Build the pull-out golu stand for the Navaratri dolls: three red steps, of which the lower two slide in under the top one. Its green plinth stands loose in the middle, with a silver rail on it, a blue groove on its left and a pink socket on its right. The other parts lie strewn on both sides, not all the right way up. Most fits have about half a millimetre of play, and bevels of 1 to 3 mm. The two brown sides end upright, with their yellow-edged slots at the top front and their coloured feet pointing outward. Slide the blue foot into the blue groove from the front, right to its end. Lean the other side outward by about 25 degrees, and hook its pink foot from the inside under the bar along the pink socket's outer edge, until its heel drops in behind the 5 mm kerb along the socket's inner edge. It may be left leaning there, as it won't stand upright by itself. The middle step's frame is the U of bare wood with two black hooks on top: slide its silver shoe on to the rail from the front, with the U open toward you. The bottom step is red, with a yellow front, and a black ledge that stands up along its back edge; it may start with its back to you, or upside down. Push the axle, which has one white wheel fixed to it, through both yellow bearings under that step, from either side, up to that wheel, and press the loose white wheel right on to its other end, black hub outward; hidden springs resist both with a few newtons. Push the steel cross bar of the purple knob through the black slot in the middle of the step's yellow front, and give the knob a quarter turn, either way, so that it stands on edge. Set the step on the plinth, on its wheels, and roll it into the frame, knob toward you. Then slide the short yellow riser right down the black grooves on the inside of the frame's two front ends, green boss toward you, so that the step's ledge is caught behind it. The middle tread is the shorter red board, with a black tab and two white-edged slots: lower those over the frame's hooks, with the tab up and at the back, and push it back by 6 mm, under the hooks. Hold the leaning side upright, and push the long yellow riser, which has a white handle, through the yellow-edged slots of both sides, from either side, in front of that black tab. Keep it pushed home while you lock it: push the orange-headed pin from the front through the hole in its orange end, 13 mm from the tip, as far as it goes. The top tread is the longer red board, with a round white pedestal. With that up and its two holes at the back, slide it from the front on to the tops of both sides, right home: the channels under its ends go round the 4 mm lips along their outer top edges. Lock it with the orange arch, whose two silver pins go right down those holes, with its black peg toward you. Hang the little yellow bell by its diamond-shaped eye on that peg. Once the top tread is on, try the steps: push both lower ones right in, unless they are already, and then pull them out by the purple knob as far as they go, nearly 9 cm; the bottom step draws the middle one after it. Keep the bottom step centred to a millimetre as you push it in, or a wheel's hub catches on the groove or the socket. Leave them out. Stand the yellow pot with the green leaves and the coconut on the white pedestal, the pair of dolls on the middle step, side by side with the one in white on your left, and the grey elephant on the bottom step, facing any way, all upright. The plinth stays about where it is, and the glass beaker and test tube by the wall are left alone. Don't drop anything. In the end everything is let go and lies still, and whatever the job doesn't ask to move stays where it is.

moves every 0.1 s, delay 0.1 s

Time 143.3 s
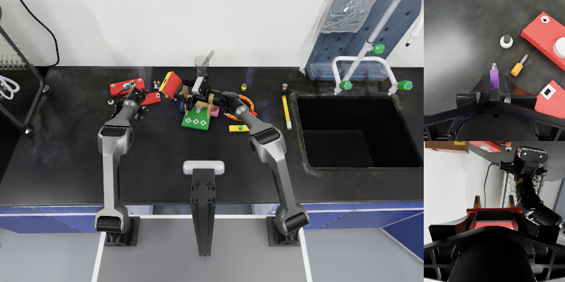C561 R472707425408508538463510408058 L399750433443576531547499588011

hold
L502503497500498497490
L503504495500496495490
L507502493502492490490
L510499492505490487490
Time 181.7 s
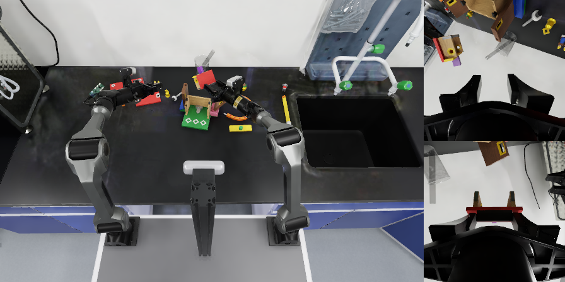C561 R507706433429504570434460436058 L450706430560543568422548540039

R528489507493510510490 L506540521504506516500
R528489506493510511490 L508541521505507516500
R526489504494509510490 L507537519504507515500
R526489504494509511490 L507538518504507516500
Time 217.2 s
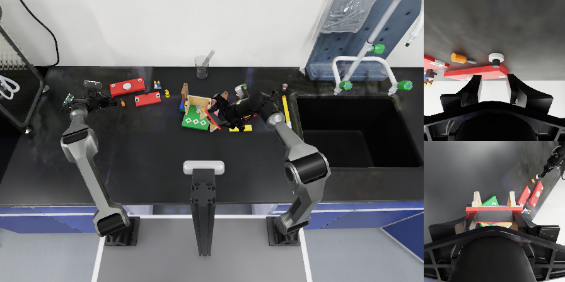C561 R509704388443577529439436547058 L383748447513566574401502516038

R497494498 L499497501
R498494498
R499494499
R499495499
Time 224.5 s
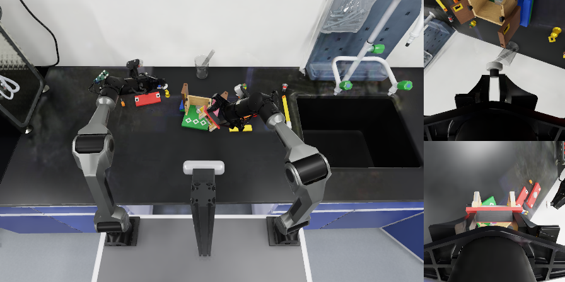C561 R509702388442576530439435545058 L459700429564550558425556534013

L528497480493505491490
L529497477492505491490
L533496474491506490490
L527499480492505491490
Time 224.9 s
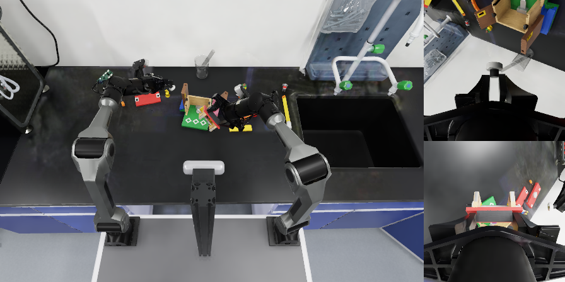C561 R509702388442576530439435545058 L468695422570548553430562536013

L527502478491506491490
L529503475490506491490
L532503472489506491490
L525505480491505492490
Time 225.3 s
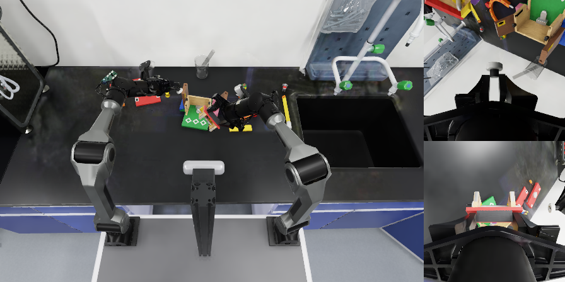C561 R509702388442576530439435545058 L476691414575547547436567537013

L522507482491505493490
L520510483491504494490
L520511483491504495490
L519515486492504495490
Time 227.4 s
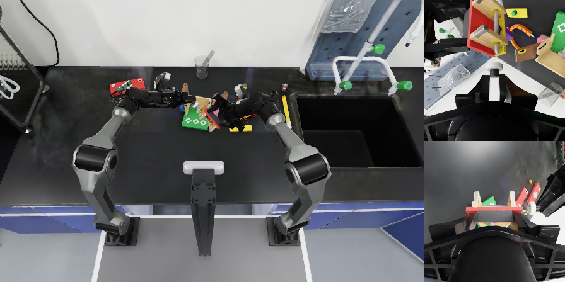C561 R509702388442576530439435545058 L489696403581546536443575534013

hold
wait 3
L501501498
L502503496
L502505496
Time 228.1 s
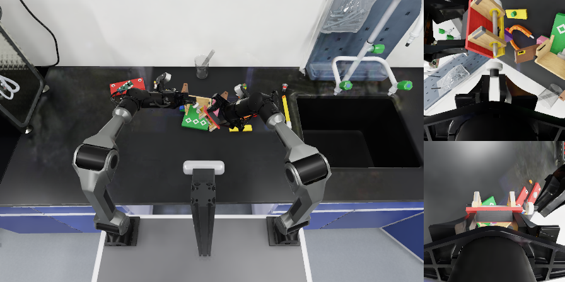C561 R509702388442576530439435545058 L489697403581546536443575533013

L501503497
L500499498
L500498498
L500498498
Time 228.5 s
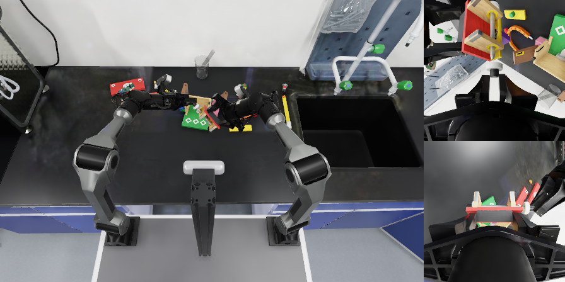C561 R509702388442576530439435545058 L489698403581546537442575533013

L500498497
L500497498
L500497499
hold
hold
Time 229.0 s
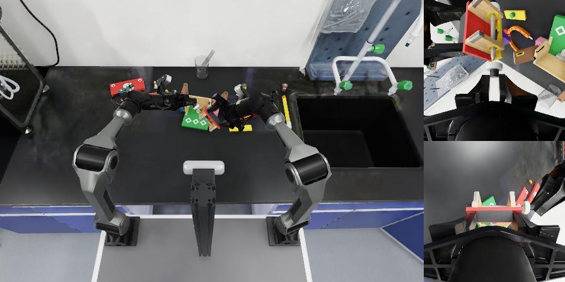C561 R509702388442576530439435545058 L489698402581546537443575533013

hold
L501502499
L501505498499500500490
L502505497
L503504497
L504503498
L504503498
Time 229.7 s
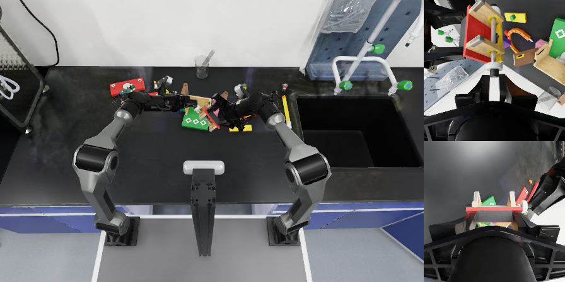C561 R509702388442576530439435545058 L490699401581546536443575533013

L504505498
L503506498
L502504499
L501502500
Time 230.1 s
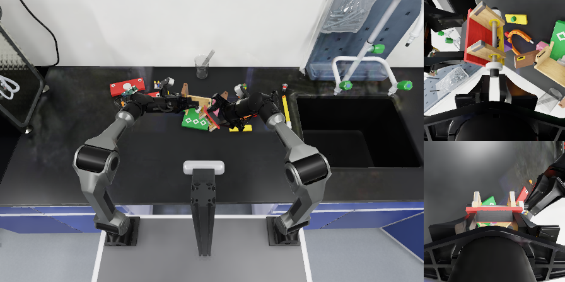C561 R509702388442576530439435545058 L492700400581546536443575533013

hold
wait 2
R498492502502501502490 L505511495498502501490
R496485503503501504490 L509519491496504502490
R495483504504501504490 L510521489495505502490
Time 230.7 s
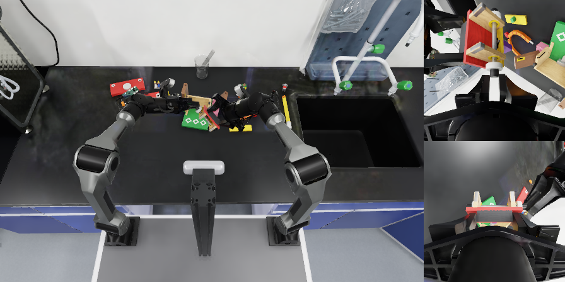C561 R509702388442576530439435545058 L492700400581546536443575533013

R495484504504501504490 L510519489496504502490
R497486504504501503490 L509516491497503501490
R496486504504501503490 L509516491497503501490
R496486504504501503490 L508516491496504501490
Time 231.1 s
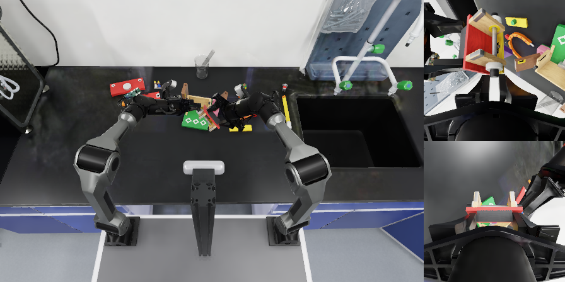C561 R509702388441575530439435546058 L494701399581546536443575533013

R495483505505501504490 L508516490496504502490
R494481506505501504490 L508517488495505502490
R495482506505501504490 L508517489495505502490
R495482505505501504490 L508517489495505502490
R496487504504501503490 L506514491496504501490
R497490503503501502490 L504511494497503501490
R498493503502500501490 L503510495497502501490
R499494502 L502509496498502501490
R499496501501500500490 L501507497
R500499501 L500504498499501500490
R500501500500500499490 L499502499
R501502500 L499502500500500500490
R500501499
L499502500
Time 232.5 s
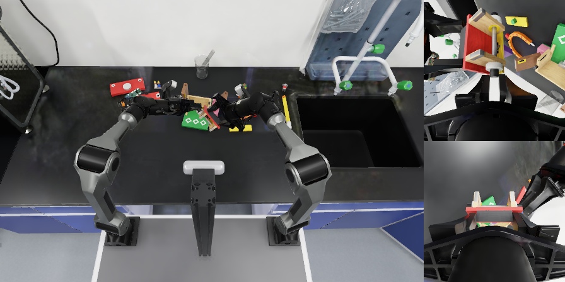C561 R509702388441575530439435546058 L494701399581546536443575533013

L499502499
L499502499
L499502499
L499502499
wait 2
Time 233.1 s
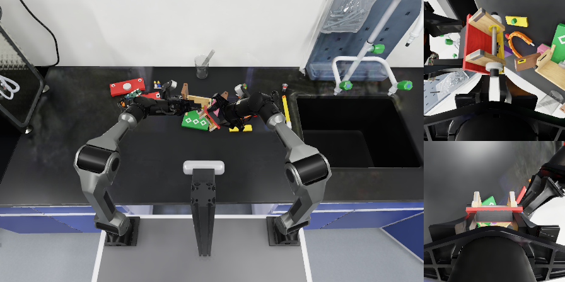C561 R509702388442576530439435546058 L494702399581546536443575533013

hold
hold
L500501500499501500527
L500500500499501500527
L500500500500500500519
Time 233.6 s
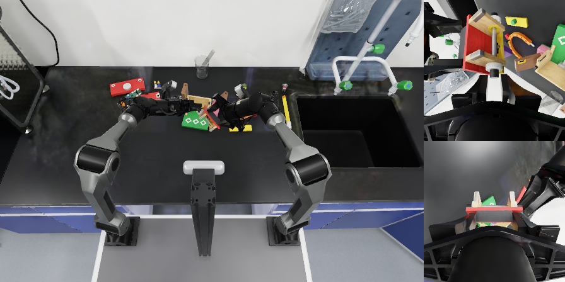C561 R509702388442576530439435545058 L494702399581546536443575533027

hold
R501502501
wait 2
L496500500499500501500
L492500498
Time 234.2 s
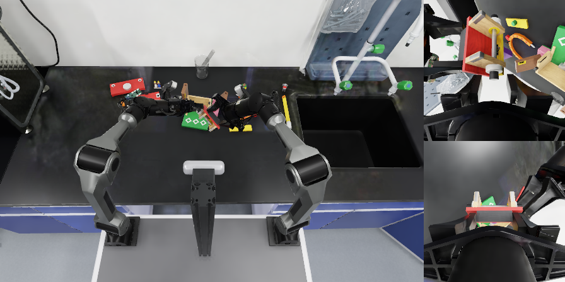C561 R509702388442575530439435545058 L494702399581546535443575533038

L490499497
L493498496
L493493494
L492489492501501499500
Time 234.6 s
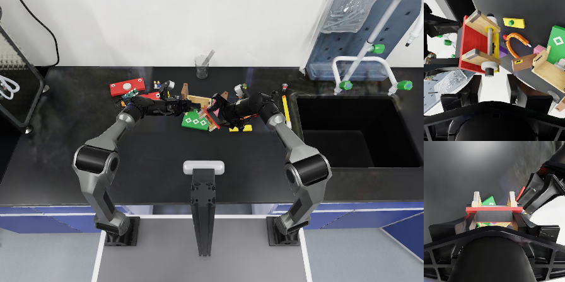C561 R509702388442575530439435545058 L491702399581547535442575532038

L494491493
L497495495
L500498497
L500499497
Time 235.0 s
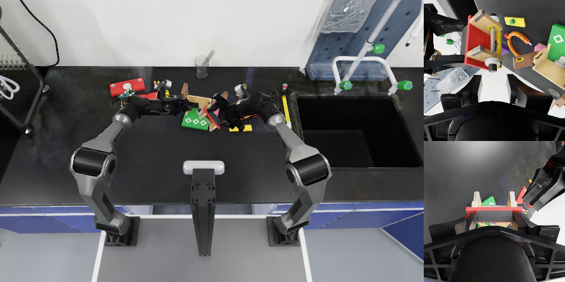C561 R509702388442576530439435545058 L489700398581546536443575533038

L500499497
L500499498
hold
hold
hold
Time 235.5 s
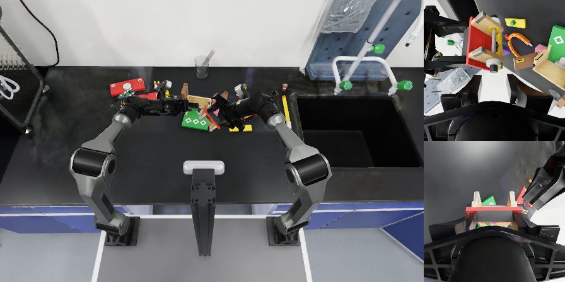C561 R509702388442576530439435545058 L489699397582546535443575533038

R503503500501498498490
R506507500502496496490
R509509501505492493490
R511510502507489491490
R513510502510486489490
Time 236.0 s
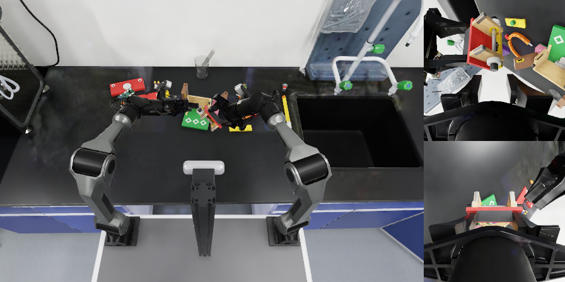C561 R511704389443577530433436537058 L489699397582546535443575533038

R513509502512484488490
R512507502513483488490
R511505502513482488490
R510504502513482488490 L493502498500499503500
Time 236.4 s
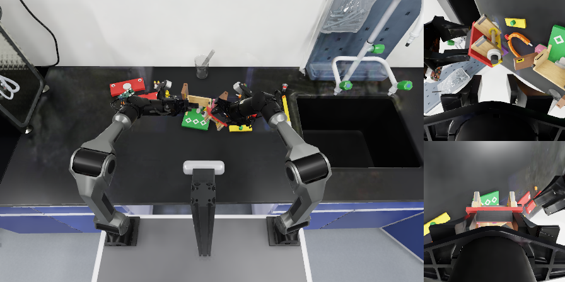C561 R514705390447579531421440515058 L489699397582546535443575533038

R509503503513482488490 L486504497500498505500
R508502503513483488490 L477514499500495511500
R508501503513483488490 L471524503500493516500
R507500504513482489490 L470533507501492521490
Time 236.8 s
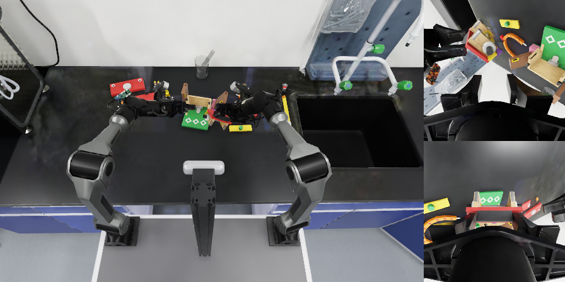C561 R517707390450580532414450491058 L484702395577553537436570533038

R507499504513482489490 L470537511502492524490
R507499504513482489490 L469539515504491525495
R506499503513482489490 L469538517505492525500
R504499502509488492490 L478527514505494517500
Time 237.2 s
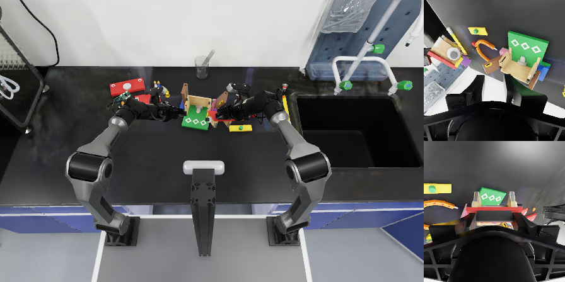C561 R519708391452581533414462466058 L475713397559569541419551530029

R504499503508488492490 L479523517507494517500
R504499503509486491490 L477523520510494520500
R505499504511483489490 L475521524513495523500
R505499503512482488490 L475518527516496523500
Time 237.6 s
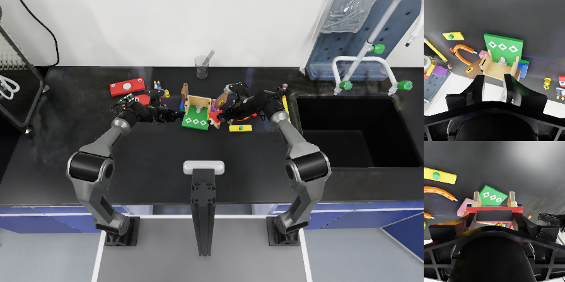C561 R521708392454582533418474450058 L469719399544576547411534530029

R506499504512482488490 L480511529519499522500
R506499504512482488490 L484505531521501521500
R505499504512482489490 L491498532524503519500
R505500503512482489490 L497493532525505518500
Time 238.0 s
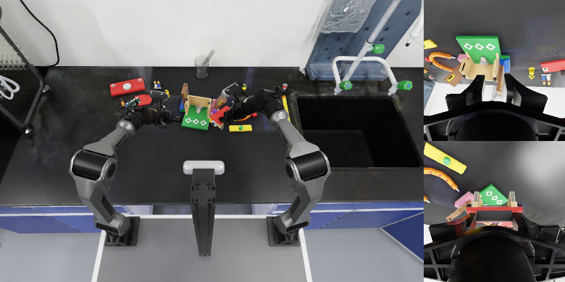C561 R522708392456583534427489433058 L464723404531577556407513534029

R506500504511482488490 L506487530527509516500
R506500504511482488490 L514483528527512513500
R507500505511482488490 L523480524528515511500
R507500504511482488490 L530478521528518509500
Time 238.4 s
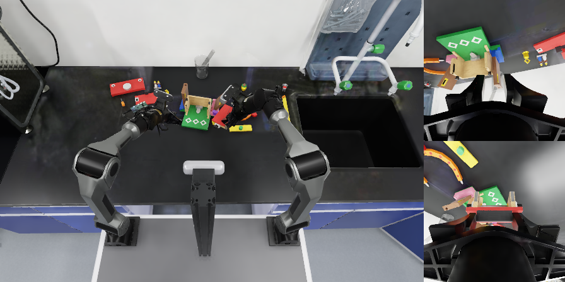C561 R524709393459584535445507417058 L465723409524569568410490542029

R507501504511482488490 L537477516527520508500
R507501504511482488490 L543476511526523506500
R507501505510482487490 L549477505525525504500
R508501505510482487490 L555479499523527501500
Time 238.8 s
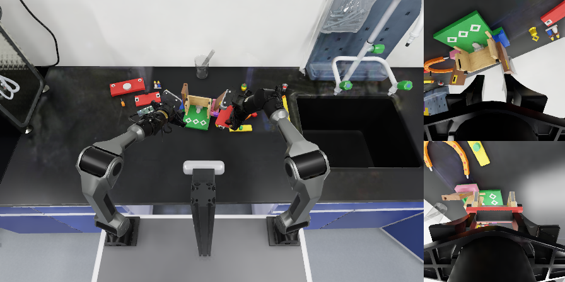C561 R526710394461585535466522409058 L472721412530559575421472554029

R508502505510482487490 L560482491520529500500
R508502504510482488490 L561484485517530498500
R506501503507487491490 L549485487513524497500
R507501504506488491490 L549488482511525496500
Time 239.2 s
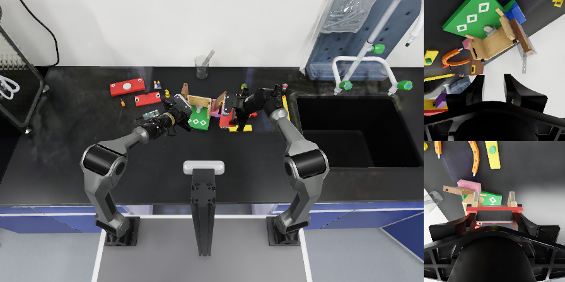C561 R529711395463586536489534407058 L484720409545551573436462566029

R508502504507488491490 L552491477510526496500
R507501503506490492490 L548492478508524495500
R506501502506488491490 L548493475507524496500
R506501502506488491490 L546494474506524496500
